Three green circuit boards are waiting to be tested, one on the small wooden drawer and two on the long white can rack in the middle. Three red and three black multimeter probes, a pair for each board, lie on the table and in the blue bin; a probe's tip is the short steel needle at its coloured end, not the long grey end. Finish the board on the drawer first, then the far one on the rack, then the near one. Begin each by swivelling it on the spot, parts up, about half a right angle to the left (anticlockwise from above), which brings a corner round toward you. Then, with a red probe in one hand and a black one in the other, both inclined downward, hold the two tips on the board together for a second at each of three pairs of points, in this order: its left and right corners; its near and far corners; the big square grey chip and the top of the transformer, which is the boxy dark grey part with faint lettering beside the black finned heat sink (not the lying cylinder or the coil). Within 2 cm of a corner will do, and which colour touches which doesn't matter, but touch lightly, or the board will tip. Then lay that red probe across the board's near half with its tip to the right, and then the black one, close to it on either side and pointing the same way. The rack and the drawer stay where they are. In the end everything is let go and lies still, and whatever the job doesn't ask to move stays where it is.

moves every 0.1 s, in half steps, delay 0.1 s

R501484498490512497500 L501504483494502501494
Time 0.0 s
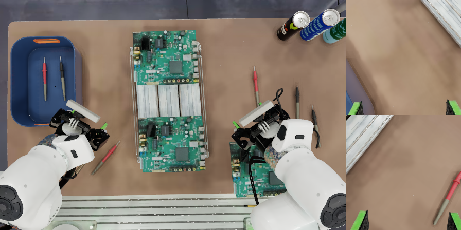C588 R554681256480583552579482558084e602575128 L441688254516587547585511449085e397576131

R501470498479524494500 L498508466490502503494
R508460483474528491500 L499506454489504502488
R515468466475528493500 L498504456490504503494
R527490445478524496493 L500508457488504503489
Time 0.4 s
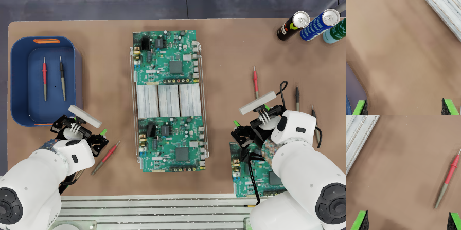C588 R556676252492591541588488545084e600576123 L441690246516590540584509446071e395577127

R529494439482520497493 L499508459488504503494
R528498433484518498492 L499506459489504502487
R528500433486518499500 L498506456490504503492
R527498435486516499493 L497506458490504503487
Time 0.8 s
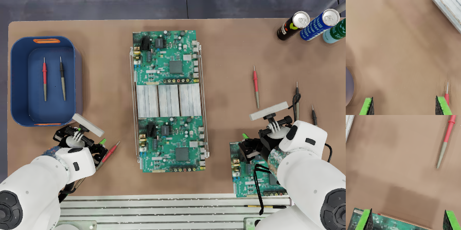C588 R561675239499596530594491533074e601577114 L440692238514594532582507444059e393577123

R527498435486516499500 L499506459489504504493
R528498433484516501493 L500508457488504503488
R527498435483516502500 L500508457488504503494
R528500436483516502492 L500506457490504503489
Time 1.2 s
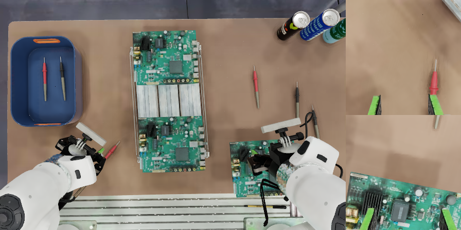C588 R567675226501598518597494523066e603580105 L440694229512596523580504441046e390578118

R527500435484516501500 L497506458490504503494
R523500440486514502493 L497506460490504503489
R522498449488512503500 L500504467490504503494
R517498461490510503500 L501504476493502502495
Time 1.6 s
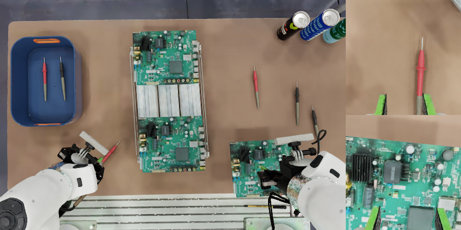C588 R572675214502600508599497513058e605583098 L440695222511598516579502438033e389579115

R510500477494506501500 L501502486
R506500482497504500500 L501502488497500500494
R507500480496504502500 L501502486497502500494
R510500477496504502500 L502502484496502502495
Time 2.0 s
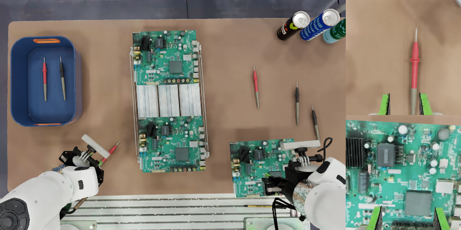C588 R574675210501600504600498509058e606585095 L440696219510599513578501438027e388579114

R509498482496504502500 L500500487
R506500485496504502500 L500500490
R505500486 L500500490497500500500
R506498485497504500500 L500502487
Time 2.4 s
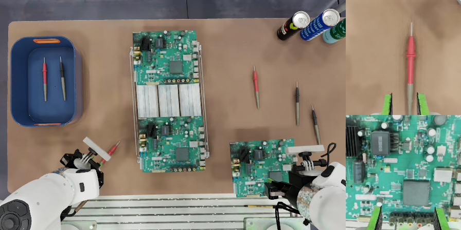C588 R575675207500600501600500507058e606586092 L440696217509599512578501437026e388580113

R505500484 L502500491
R502500491 L502498494
R501500498 L501500496
hold
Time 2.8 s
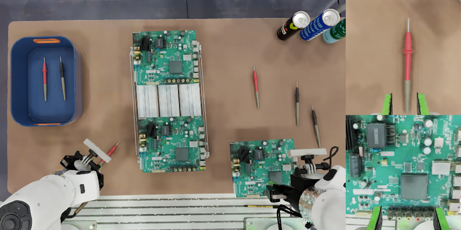C588 R576675205501600501600499505058e607587091 L440696216509599511578500437026e387580113

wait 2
R506522502
R509542504
R508540506
R505530506
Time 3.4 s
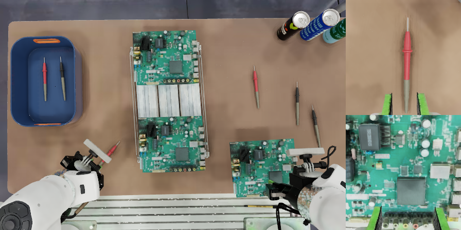C588 R578681206501600501600499505058e606586092 L440696216509599511578500437026e387580112

R504522505
R505530504
R504526505
R502518504
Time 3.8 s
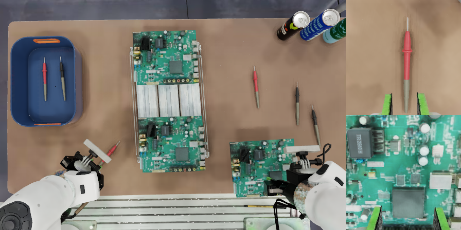C588 R578686206501600501600499505058e606585094 L440696216509599511578500437026e387580112

R502514501
R500518500
R499516502
R499516502
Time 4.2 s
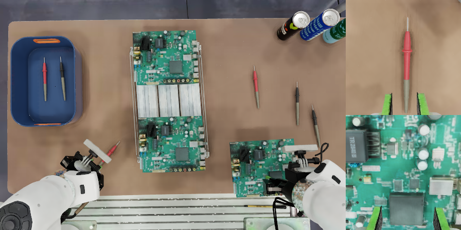C588 R579689206500600501600500505058e605585095 L440696216509599511578500437026e387580112

R497512500
R497508500
R497504500
hold
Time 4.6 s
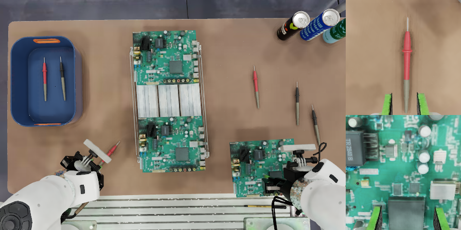C588 R579690206500600501600500505058e605584096 L440696216509599511578500437026e387580112

hold
R497502500499498502460
R497502500499498502460
R499500502500500500460
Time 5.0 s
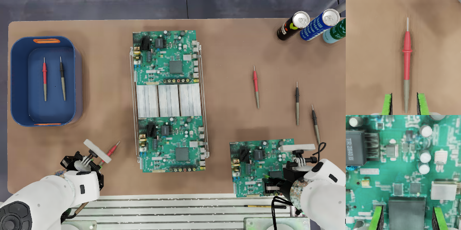C588 R579690206500600500600500506045e605584096 L440696216509599511578500437026e387580112

R499498502500500500460
R500500500500500500462
R500500500500500500462
R500500500500500500462
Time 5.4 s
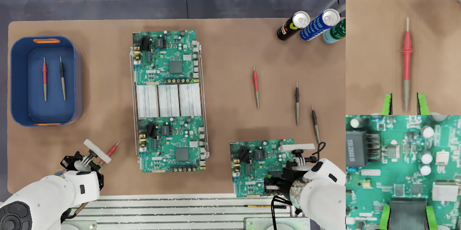C588 R578690206500600500600500506038e605584097 L440696216509599511578500437026e387580112

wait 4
R502496501500494500490
R503494502500490500490
R507494508500476500490
R508496513500464500490
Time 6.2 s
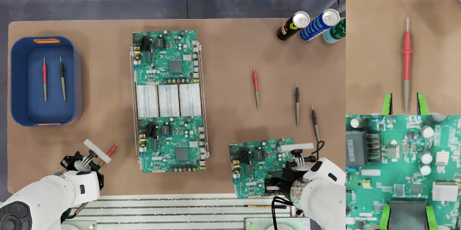C588 R579690207500600501599500516038e606583098 L440696216509599511578500437026e387580112

R508498516499460502490
R507498518500460500490
R507498518500460500490
R505498516500460500490
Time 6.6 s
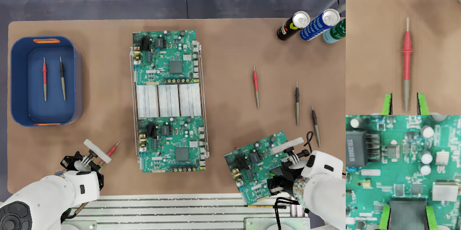C588 R581690210501600500590499544038e609582101 L440696216509599511578500437026e387580112

R504498515499462502490
R502498517500462500490
R501498516500468500490
R500500513500472500490
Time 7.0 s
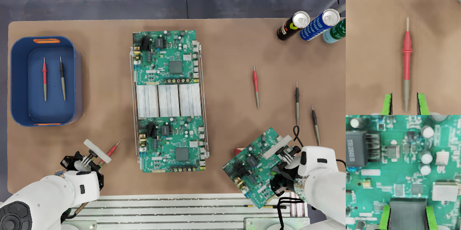C588 R581690213501600500575500567038e610580105 L440696216509599511578500437026e387580112

R502502511502480501490
R498502509502486501490
R499502504500492500490
hold
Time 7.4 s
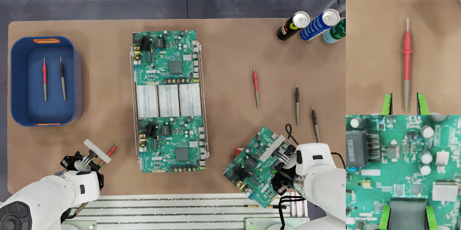C588 R581690214500600500567500575038e611580107 L440696216509599511578500437026e387580112

hold
hold
R501500498500500500514
R501500498500500500513
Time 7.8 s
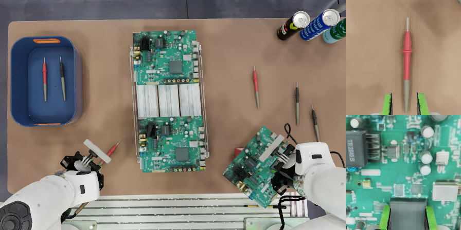C588 R581690214500600500566500575038e611580108 L440696216509599511578500437026e387580112

R501500498500500500513
R501500498500500500507
hold
hold
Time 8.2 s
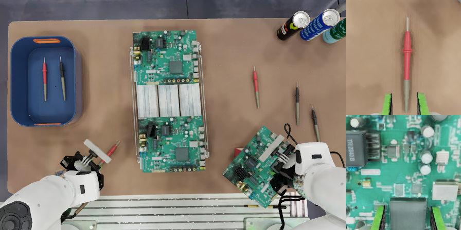C588 R581690214500600500566500575051e611580106 L440696216509599511578500437026e387580112

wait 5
R502456501
R503412502500502500500
R522410514502512504500
R539450525504520505500
R555500540504524505493
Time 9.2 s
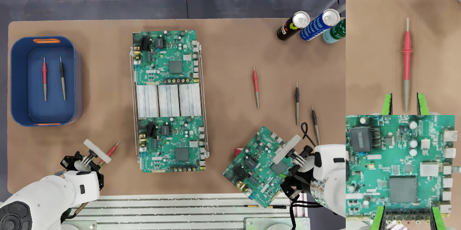C588 R586676217498600502572500569051e612582102 L440696216509599511578500437026e387580112

R556506542505526504493
R556506542506528505492
R556506542506526505500
R556508542508526503493
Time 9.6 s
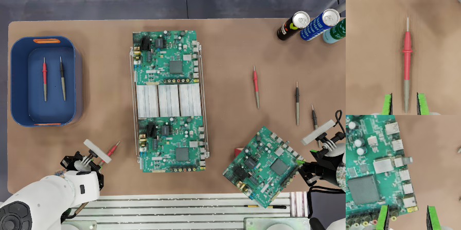C588 R598677225495600507584500554041e610580105 L440696216509599511578500437026e387580112

R557508544508528503500
R557508544508528503494
R557508541508528503500
R556510542508526503494
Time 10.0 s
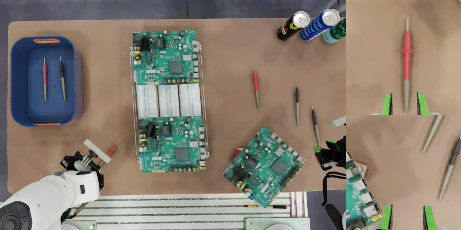C588 R610678233495599513594500535034e608579110 L440696216509599511578500437026e387580112

R556510542509526502500
R551522542507526500494
R547534538506524502500
R528550526504514501500
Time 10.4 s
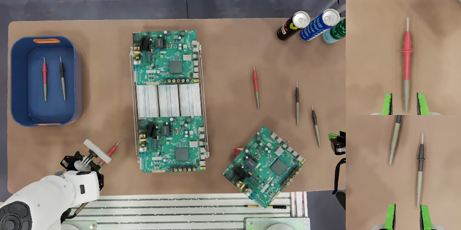C588 R621682240497598519599500517027e607577116 L440696216509599511578500437026e387580112

R516550515503506500500
R502544507
R502522507
R501518506
